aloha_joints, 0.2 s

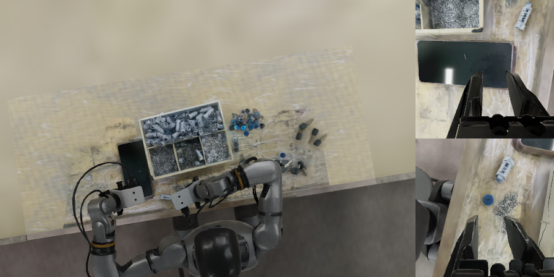R joints -98 -30 59 -23 96 71 5, 152 73 46, -11 42 -90, 97 23 -1, 30. L joints -110 120 -94 -20 -37 16 -86, 191 237 84, 13 -41 -90, -99 -10 -10, 26. Camera 256 -3 1517, 4 -1 -100, -16 -99 0
[-1.923, 2.096, -1.636, -0.351, -0.647, 0.279, -1.502, 0.31, -1.710, -0.516, 1.037, -0.395, 1.671, 1.244, 0.093, 0.37]

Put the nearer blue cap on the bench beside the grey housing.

[-1.923, 2.096, -1.636, -0.351, -0.647, 0.279, -1.502, 0.32, -1.752, -0.614, 0.956, -0.432, 1.659, 1.279, 0.229, 0.37]
